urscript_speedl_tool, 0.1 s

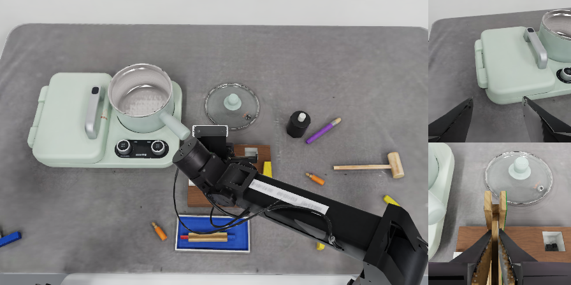R 21 712 339, -1 66 76, 100 0 1, 5. L -423 608 221, 15 50 85, 99 -1 -17, 44. Camera 849, 2 90 44, 100 -3 0

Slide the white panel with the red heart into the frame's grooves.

speedl(in_tool([-0.005, 0.005, -0.009, 0.00, -0.04, -0.01]), a=5) # right
rq_move(120) # right
speedl(in_tool([0.000, 0.000, 0.000, 0.00, 0.00, 0.00]), a=5) # left
rq_move(8) # left
